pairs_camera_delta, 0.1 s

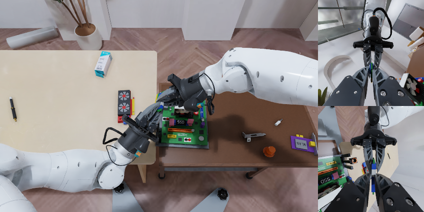R 12 -19 684, -75 33 58, -65 -55 -53, 9. L -1 5 676, 63 -77 3, 65 55 52, 9. Camera 814, 0 -51 -86

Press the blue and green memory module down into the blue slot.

R: position x=-1 y=+0 z=+1 rotation rx=+0.0 ry=+0.0 rz=-0.1 grip=-9 | L: position x=-1 y=-1 z=+0 rotation rx=+0.1 ry=-0.1 rz=-0.1 grip=-9
